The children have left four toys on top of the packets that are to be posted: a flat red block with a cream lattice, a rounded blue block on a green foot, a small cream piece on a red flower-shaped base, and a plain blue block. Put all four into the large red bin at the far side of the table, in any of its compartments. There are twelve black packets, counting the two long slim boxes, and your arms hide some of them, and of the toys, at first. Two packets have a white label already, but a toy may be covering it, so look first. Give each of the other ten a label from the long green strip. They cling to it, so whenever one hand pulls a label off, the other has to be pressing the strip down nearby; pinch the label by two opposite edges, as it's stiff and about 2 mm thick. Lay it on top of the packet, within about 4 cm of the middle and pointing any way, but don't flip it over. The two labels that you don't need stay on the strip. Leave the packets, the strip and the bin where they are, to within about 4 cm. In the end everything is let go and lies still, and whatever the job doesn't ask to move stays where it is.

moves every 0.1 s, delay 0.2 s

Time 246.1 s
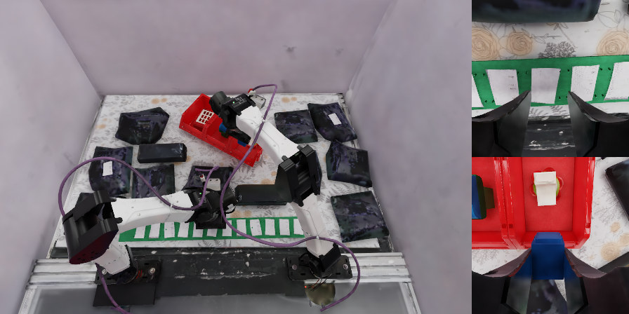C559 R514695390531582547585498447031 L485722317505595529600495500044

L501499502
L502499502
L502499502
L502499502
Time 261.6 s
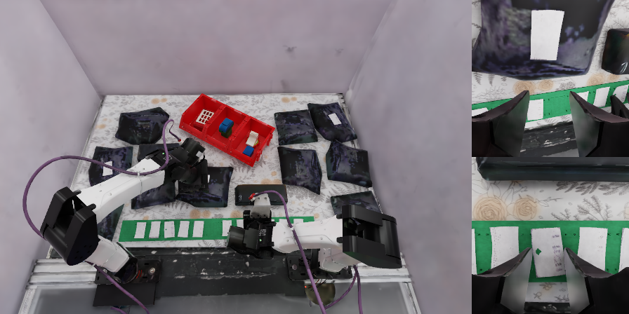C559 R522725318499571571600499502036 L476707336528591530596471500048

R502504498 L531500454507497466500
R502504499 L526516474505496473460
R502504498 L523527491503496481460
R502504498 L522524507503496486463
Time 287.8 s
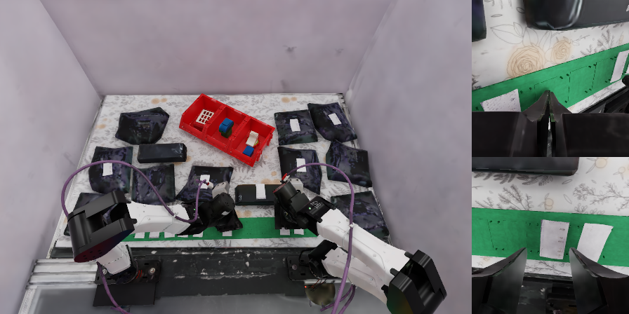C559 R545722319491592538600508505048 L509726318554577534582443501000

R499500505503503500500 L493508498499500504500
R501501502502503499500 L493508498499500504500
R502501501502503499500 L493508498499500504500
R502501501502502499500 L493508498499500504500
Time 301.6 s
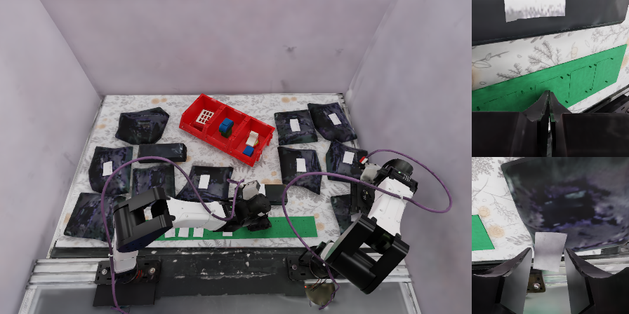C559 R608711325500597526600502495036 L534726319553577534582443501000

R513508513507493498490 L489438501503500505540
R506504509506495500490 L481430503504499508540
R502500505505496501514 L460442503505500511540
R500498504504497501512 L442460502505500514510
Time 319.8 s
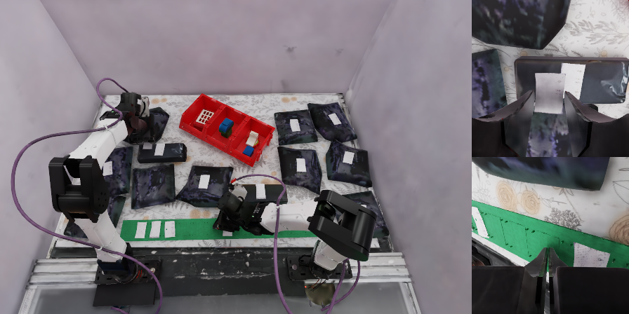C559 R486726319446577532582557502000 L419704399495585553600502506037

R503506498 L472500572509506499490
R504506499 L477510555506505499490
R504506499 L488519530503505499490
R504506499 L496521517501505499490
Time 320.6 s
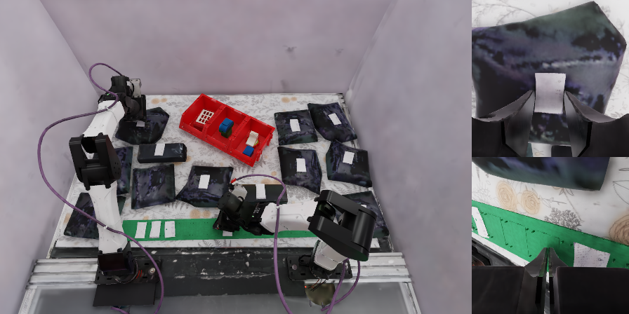C559 R486726319446577532582557502000 L406713427497580560600501504036

R504506499 L501493505504503499510
R504506499 L501493505503503499500
R504506499 L503482499502502498500
R504506498 L504471492500501498500
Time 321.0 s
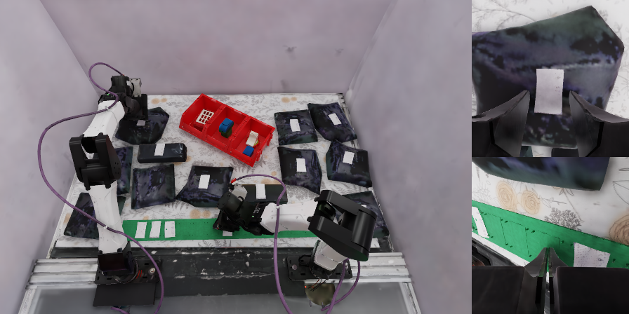C559 R486726319446577532582557502000 L406712428498579561600501502048

R503506498 L512470466498501498500
R504506499 L521468441497500498500
R504506499 L530469418497500498500
R504506499 L535465416500500498500
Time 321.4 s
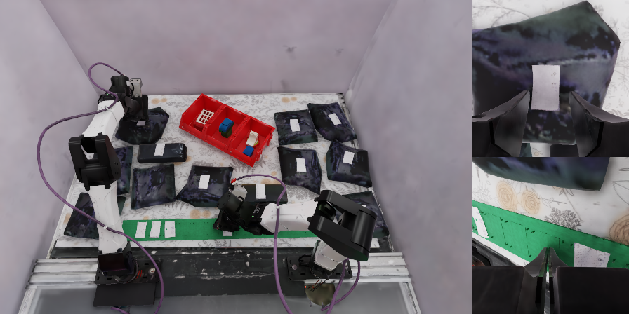C559 R486726319446577532582557502000 L408713420500583556600499501048

R504506499 L540467422503500498500
R504506499 L539477423502499498500
R504506499 L536487420499498497500
R504506499 L533491417497496498500
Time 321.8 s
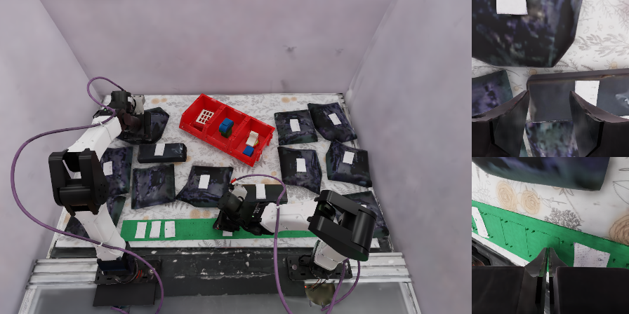C559 R486726319446577532582557502000 L420706392504585553600497497048

R504506498 L532492416497496498500
R503506499 L532493413496496498500
R503506498 L531495410494496498500
R504506499 L529499407492495498500
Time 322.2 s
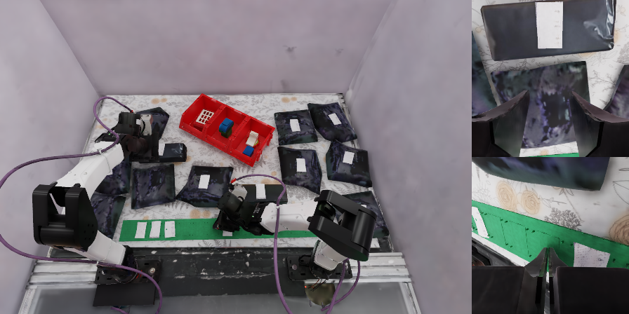C559 R486726319446577532582557502000 L431704367507585552600494496048

R504506499 L528502405491494499500
R504506499 L526505402489493500500
R504506499 L522515406489492501500
R504506499 L517524411488491502500
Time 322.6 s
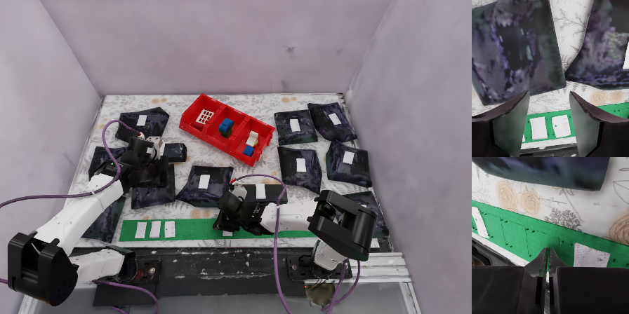C559 R486726319446577532582557502000 L445701341513586549599490492048

R504506499 L503545437490489503500
R504506498 L493559462493488504500
R503506498 L487556486496488504500
R504506498 L492544499501491503500
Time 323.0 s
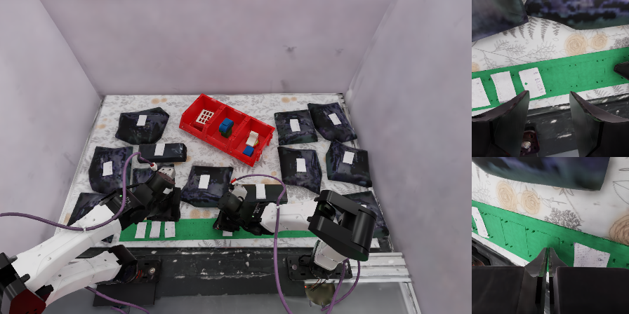C559 R486726319446577532582557502000 L451714317512592538599490494048

R504506499 L500521507504494500500
R504506499 L501509508505495500500
R504506499 L499503506503496501500
R504506499 L497502503502497502500
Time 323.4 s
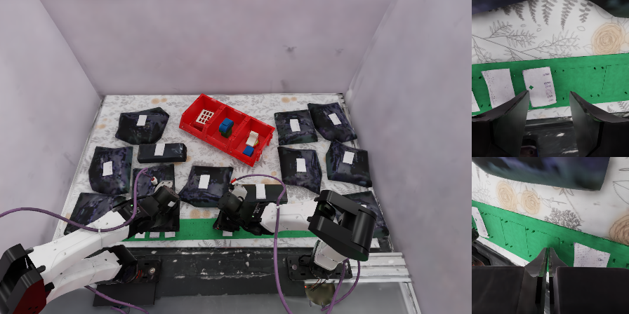C559 R486726319446577532582557502000 L450721317510591539599489498048

R504506499 L495503500501497503500
R504506499 L494503499501497503500
R504506499 L494503499500498503500
R504506499 L494503498500498503500
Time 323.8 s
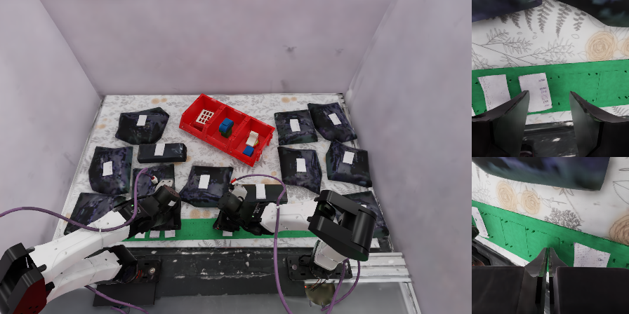C559 R486726319446577532582557502000 L451721319510591541599489499048

R504506499 L495503498
R504506498 L496503497
R504506498 L497502497
R504506498 L498501497
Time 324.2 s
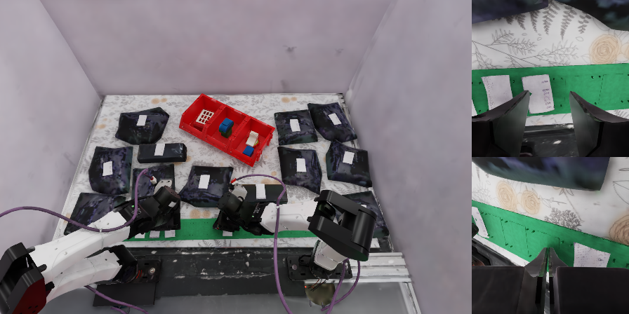C559 R486726319446577532582557502000 L450722319508590542600491501048

R504506499 L499500498
R504506499
R504506499
R504506499
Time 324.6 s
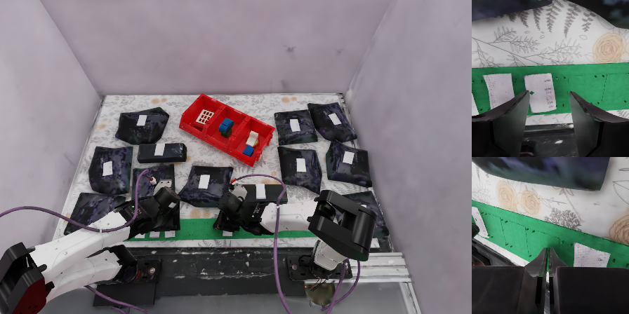C559 R486726319446577532582557502000 L449722318507591541600492501048

R504506499
R504506499
R504506498 L500502500499501501500
R504506498 L499505499497501502500
R503506498 L498507498496501503500
R504506499 L498507498496500503500
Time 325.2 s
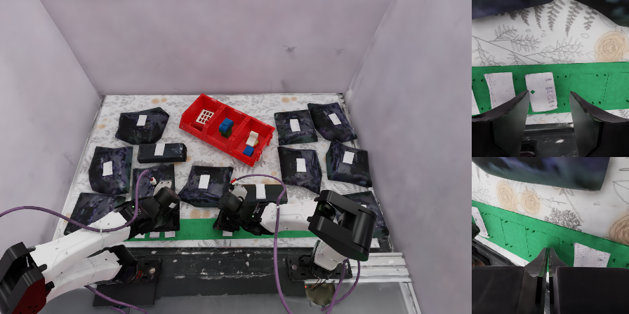C559 R486726319446577532582557502000 L449723317505592539600494501048

R504506499 L499506498497500502500
R504506499 L499506498497500502500
R504506499 L499505498497501502500
R504506499 L499505498497501502500
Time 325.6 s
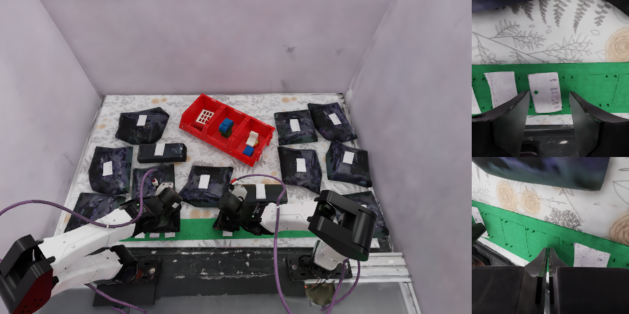C559 R486726319446577532582557502000 L448725316502593536600497502048

R504506499 L499504499
R504506499 L500504499498500501500
R504506498 L500503499
R504506499 L500503499
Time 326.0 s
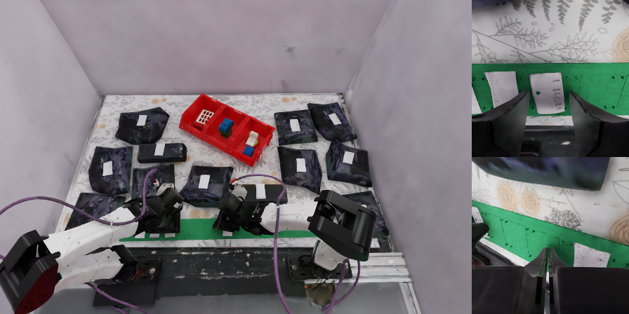C559 R486726319446577532582557502000 L447726316500594534600499502048

R504506498
R504506499
R504506498
R504506499
R504506499
R504506499
R504506499 L500501500499501501479
R504506499 L499501499499501501479
R504506499 L500501499499501501484
R504506498499499497500 L500501499499501500491
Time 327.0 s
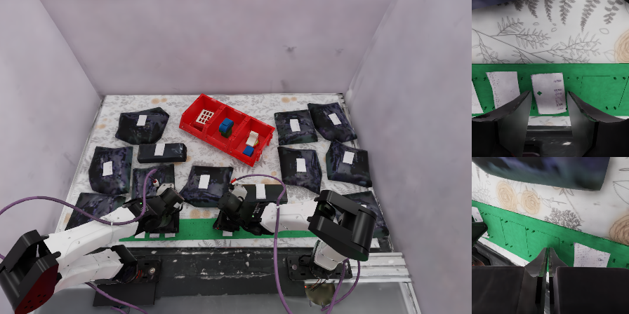C559 R486726319445577532582557502000 L447726316499594534600500502036

R504506498499499497500 L500497499498501501491
R504506498499499497500 L500493499498501501491
R504506498499500497500 L500480499
R504506498499499497500 L500468499
R504506498499499497500 L498446504
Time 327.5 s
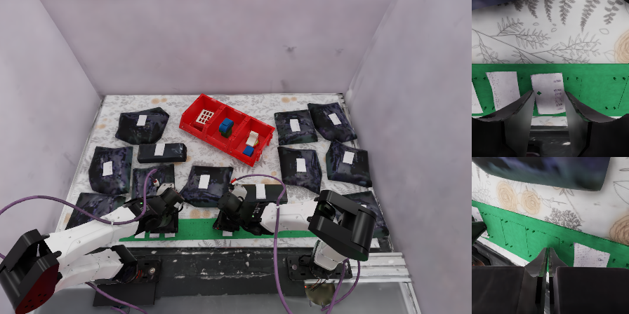C559 R486726319445577532582557502000 L447725316498594533600501502036

R504506498499500497500 L497431511
R504506498499500497500 L486440530
R504506498499500497500 L474457545
R503500499500500499500 L464481556496503502490
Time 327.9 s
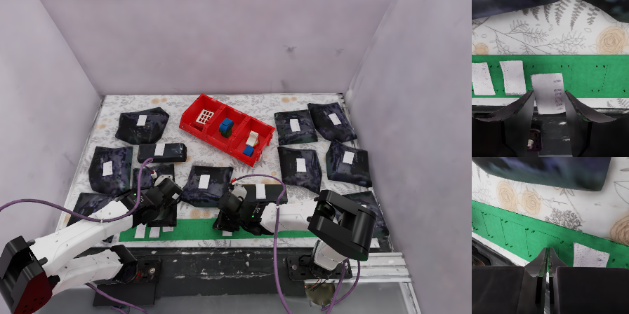C559 R486726319445577532582557502000 L448709321500593536600499503036

R502495500501500500500 L466493562496506501490
R500489500501500502500 L473497569499510499490
R499484501502499503500 L477495578504510497490
R498478501503500505500 L484501571506510496490
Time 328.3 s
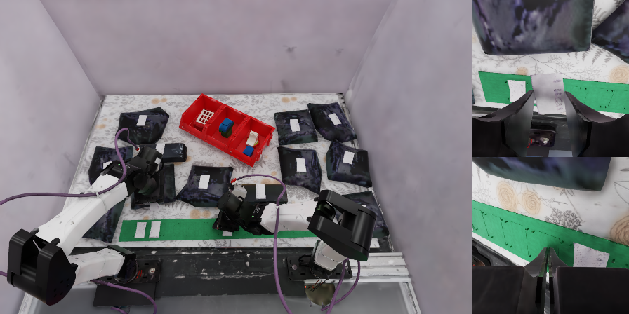C559 R486726319445577532582557502000 L434707337494596527599504510036

R496473502504499507500 L488508561507509496490
R494466503505499508500 L495515541507508496490
R493462504505499508500 L499517529507507496490
R489453503503499505500 L502508523507505496490
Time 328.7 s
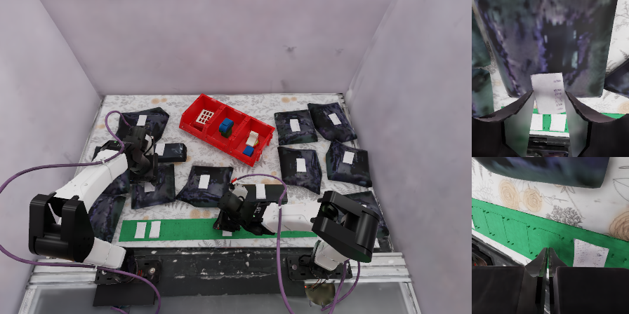C559 R486723318444576533581559502000 L428712352495596527600504505036

R484443503502499504500 L502505515506504497490
R464449503502499503500 L501502510504503497514
R451464501501500503500 L500500507503502497512
R444487496500500500500 L500500506502502498510
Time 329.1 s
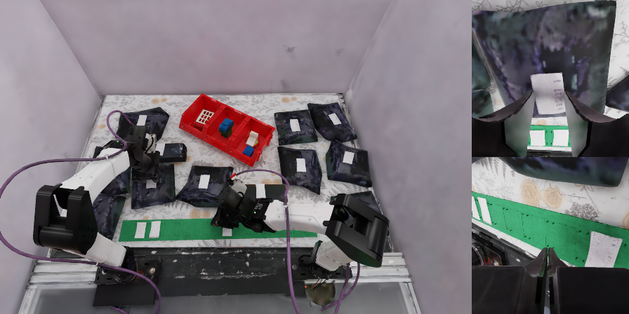C559 R482712320443575534580560503000 L428714356497595531600502503037

R444506495498501498500 L500499505502501498500
R458512498 L501489501502501497500
R468507501500503502500 L502478497502501497500
R479505503501502504500 L506474477503501497500
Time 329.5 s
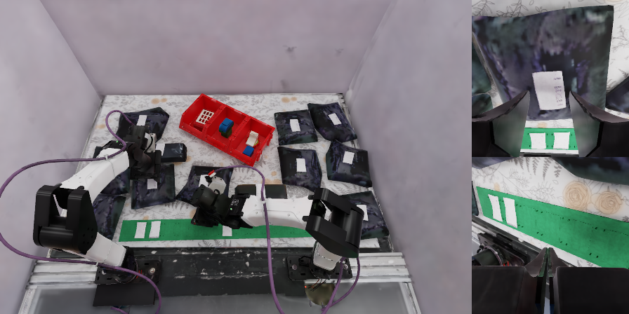C559 R466715318445578531582556504000 L428714357498595532600501502048

R481503504502502506500 L509471460504501497500
R482502504503501508500 L513474444505500496500
R482502504503501509500 L515485432502500496500
R485497502503501508500 L516496428500499496500
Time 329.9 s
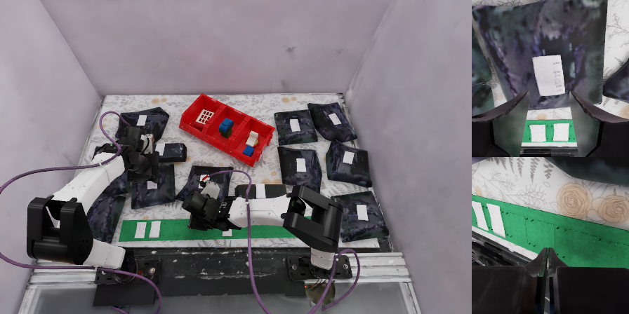C559 R464722318449580531584553502000 L429707350501593537600499500048

R489496501502500507500 L515501428499498496500
R491492500502500506500 L513509433499497497500
R492491500502500506500 L510515439499496497500
R493491500502500505500 L504531458498494499500
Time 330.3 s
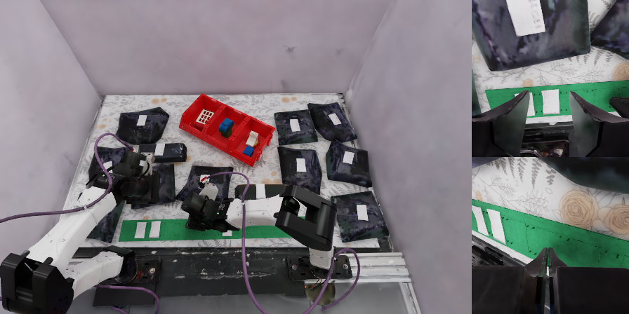C559 R462723319447578532583556502000 L435706329508591540600493496048

R493492499502500505500 L499542476497493501500
R494492499501500504500 L496540492498493502500
R495493499501500504500 L499532503501495501500
R497494500 L503515509504496499500
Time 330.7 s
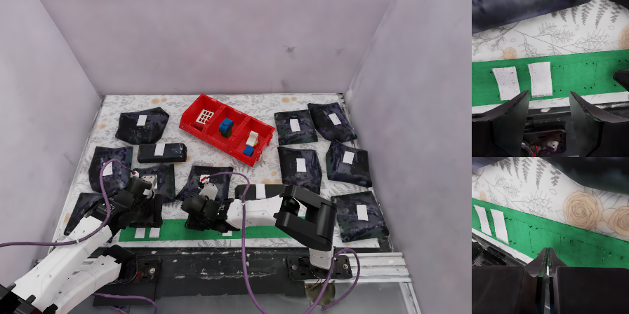C559 R461723318445577533582558503000 L436718316507593536600493498048

R498495501 L504504510506497499500
R499495501 L503499509505498499500
R499495501 L501498506503498500500
R500495500 L500500503
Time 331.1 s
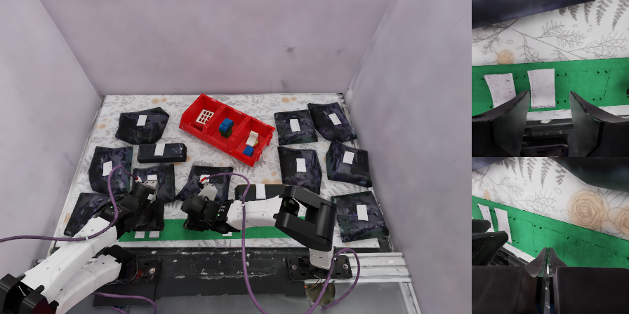C559 R461723318444576533581559503000 L437722318508592537600492499048

R500495500 L499500502
R500495501 L499499502
R500496500
R500498500
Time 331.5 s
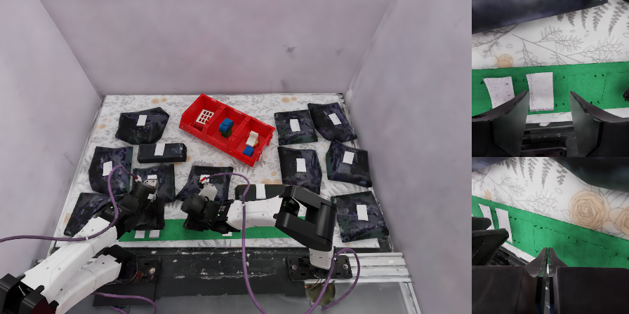C559 R460722318443575533580559503000 L437722318507592539600492500048

hold
hold
hold
R501503500 L500503498499500501500
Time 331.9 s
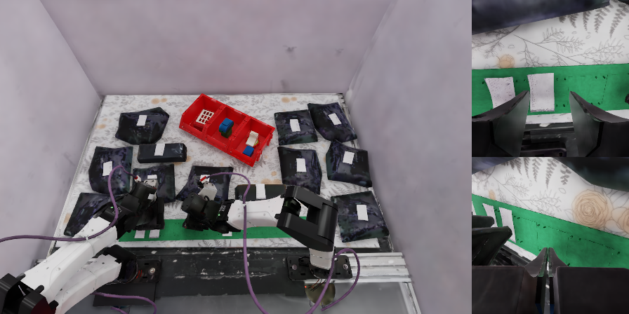C559 R460721318443575533580560503000 L437722319506592539600493501048

R501506500499500498500 L499505497497500502500
R502509500 L498508495495500503500
R503512499499500496500 L497510494493500503500
R504515499499500496500 L497509495494500503500
R504518499498500495500 L497508495494500503500
R505521499498500494500 L497507495495500502500
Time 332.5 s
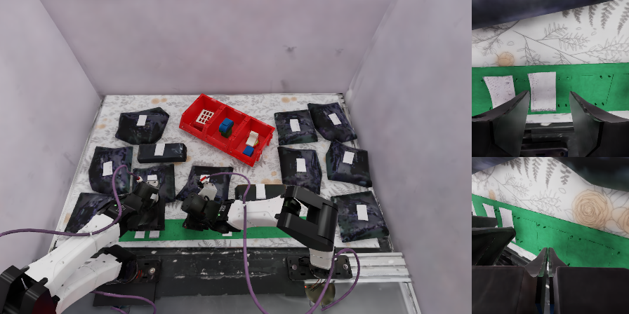C559 R460721318443575533580560503000 L436724317503594533600496501048

R505523499498500494500 L497506495495500502500
R506524498498500493500 L498505496496500502500
R506524498498500493500 L498505496496500502500
R505522499498500494500 L498504496497500501500
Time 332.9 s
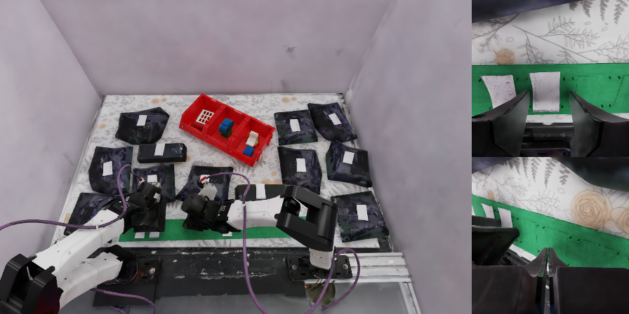C559 R461722318443576533581559503000 L435726316501596528600499501048

R505520499498500495500 L498502497
R505519499498500495500 L499502498
R504518499498500495500 L499502498
R504518499498500495500 L498502497
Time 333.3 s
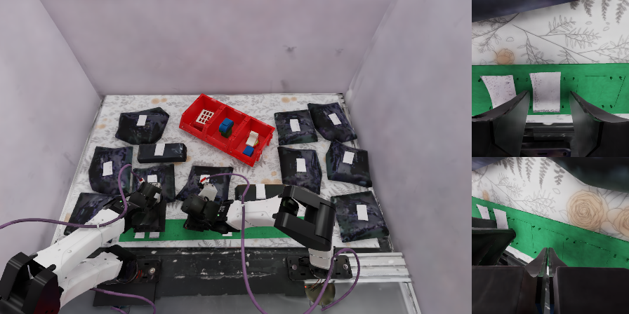C559 R461724318444576533581558503000 L435726316501596528600499501048

R504518499498500495500 L499502498
R504516499498500496500 L499502498
R502508500 L499502498
R502507500 L498502498
R502507499 L499502498
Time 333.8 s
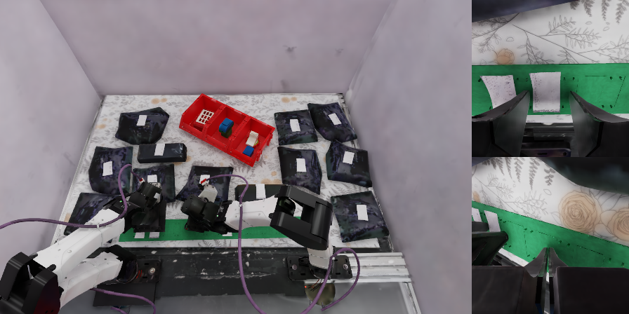C559 R461726318446578532582557502000 L435726316501596528600499501048

R502506499 L499502497
R502506499 L499502497
R503506499 L498502497
R502506499 L498502498498500501479
R502506498 L497501498498500502479
R502506499 L498501497498500501484
R503506499 L498501497498500500491
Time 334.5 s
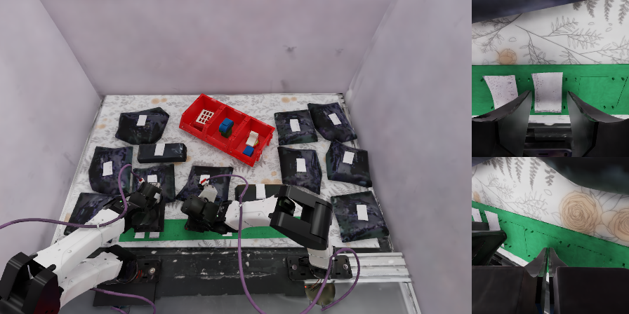C559 R461726318446577532582557502000 L435726316500596529600500502036

R503506499 L498496497498500500491
R503506498 L498492497498500500491
R503506498 L499481496
R503506498 L499470496497501501490
R504506498 L495448498
R504506498 L491432501
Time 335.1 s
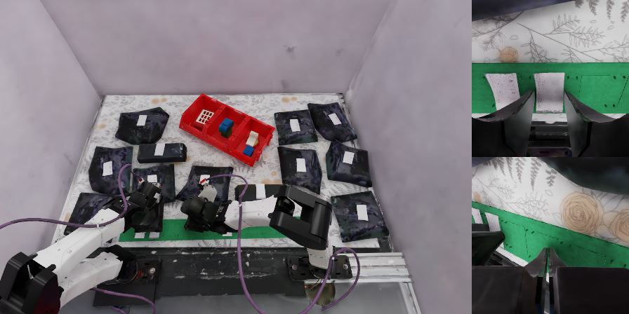C559 R461726318446577532582557502000 L434724315499596527600501502036

R503506498 L466440504
R503506498 L443455504495501501490
R502500498500500499500 L424480504493503502490
R501495499500500500500 L422491505493509501490
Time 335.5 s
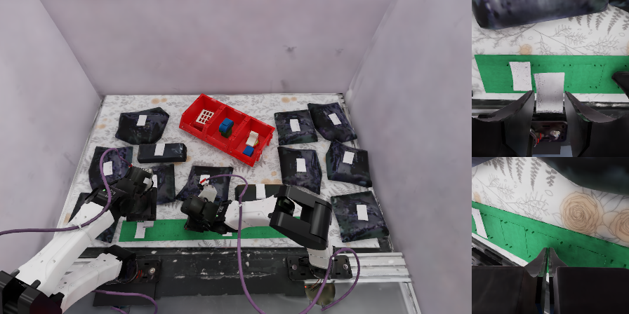C559 R461726318446577532582557502000 L427706321498595532600499509036

R500489500501500501500 L427495514496515499490
R499483500501500503500 L428495522498517497490
R498478501502500504500 L430496528502517497490
R497472501502500506500 L430497532506516498490
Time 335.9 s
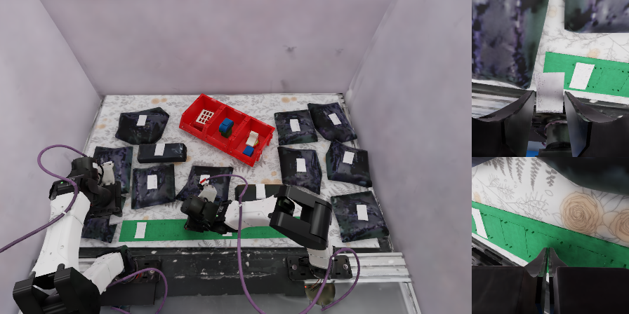C559 R461726318446577532582557502000 L401706322495597522599502515036

R497463501504497502500 L449504527508514500490
R497454501506494498500 L468512521507513500490
R501436502510486486540 L487519514506510500490
R505421502514478475540 L496522510506508499490
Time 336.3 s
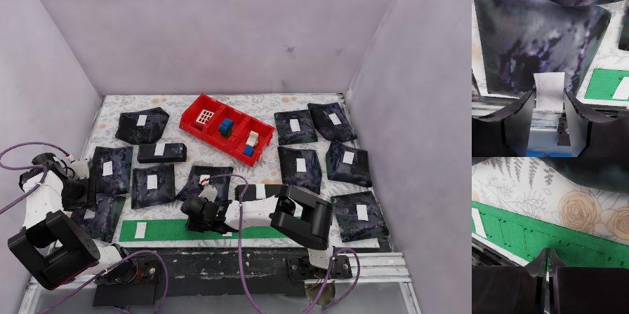C559 R462725318448579532584554502000 L382709327498598522600500509036

R527420500517472464540 L501518505504505498490
R553431496517468456540 L502511504503504497490
R570462492514472453540 L501503505503503497514
R572480493511477455536 L502501504503503497512
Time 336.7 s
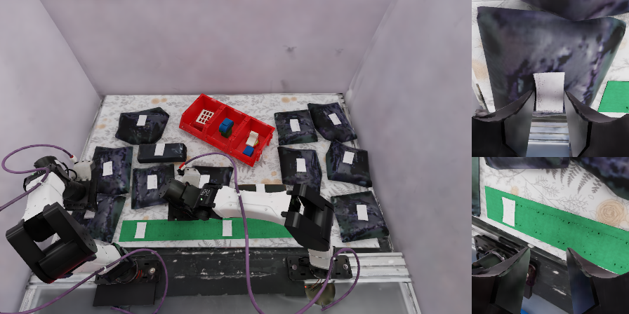C559 R457699321455582534589538527054 L381714329497597524600502504036

R555493494507484467514 L503501502502502497510
R537498496505490479508 L503500501502502497500
R523497498503494488500 L503488501504498497500
R513493500503496494500 L502475500506494498500
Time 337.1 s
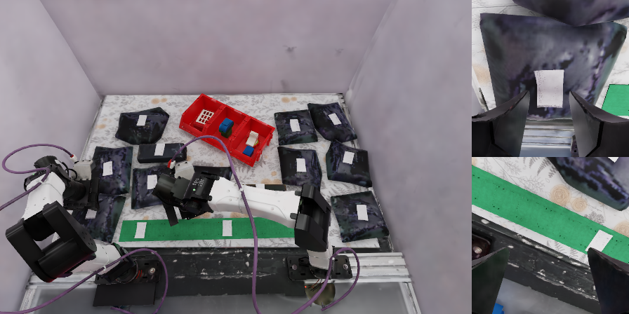C559 R472696319478591535590504544090 L381714330498597526600501502048

R507492500503497497500 L502450500510487499500
R504492501503498499500 L501425502514481501500
R502492501 L500422504514480502540
R500492501 L503434501512482501540
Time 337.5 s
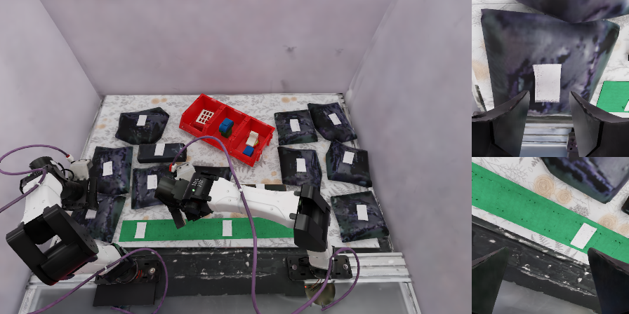C559 R475696319483592535589499546090 L381706330497595532600500509048

R499492500 L507464495505488497533
R499492500 L508485492500491495505
R499493500 L506492494499494496500
R500495500 L503492498500496498500
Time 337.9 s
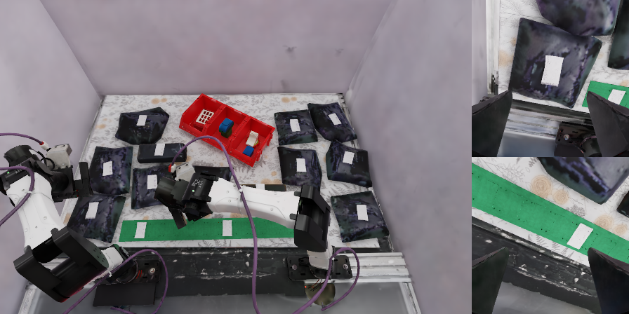C559 R475696319483592536588497547090 L381691331491591539598501522090

R500495500 L501491500501497500500
R500495500 L500490501502497500500
R500496500 L500491501502498501500
L500494500
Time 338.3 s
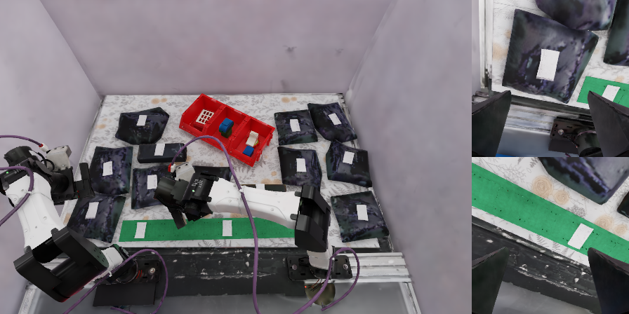C559 R475694319482591537588498547090 L381690330491592539597499524090

L501497500
L500498499
R500502500 L500498500
hold
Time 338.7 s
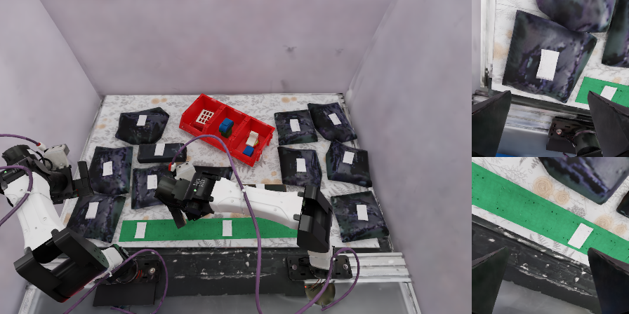C559 R475694319482591537588499547090 L381690330491591540597499525090

hold
R500502500
hold
hold
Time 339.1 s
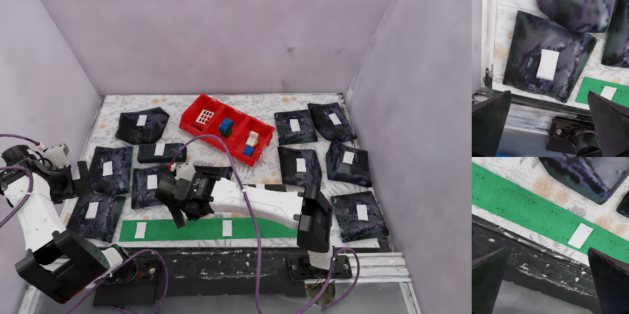C559 R475694319482591537588499547090 L381689330490591540597499525090

hold
hold
hold
hold
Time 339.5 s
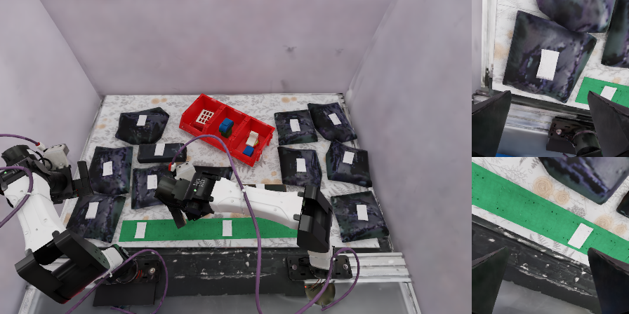C559 R475694319482591537588499547090 L381689330490591540597499525090

hold
hold
hold
hold
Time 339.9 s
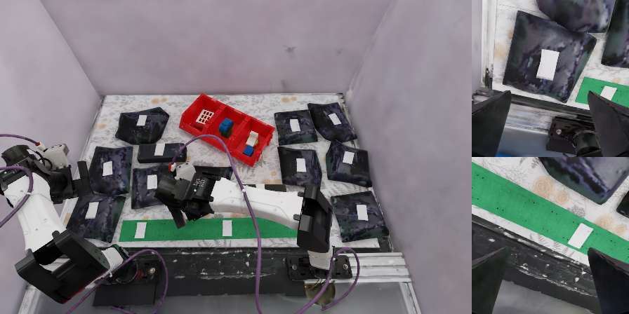C559 R475694319482591537588499547090 L381689330490591540597499525090

hold
hold
hold
hold
